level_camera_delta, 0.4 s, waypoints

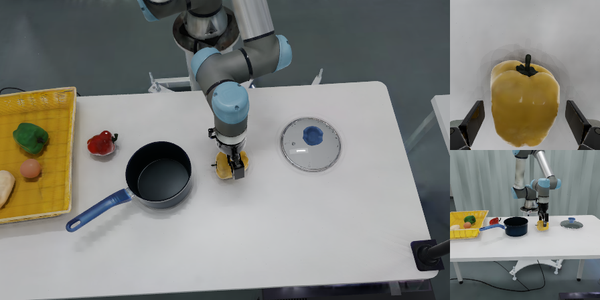R 1 952 435, 0 100 0, -27 0 96, 88. Camera 992, -2 90 44, 100 2 0

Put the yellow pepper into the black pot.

R500516500500499500460
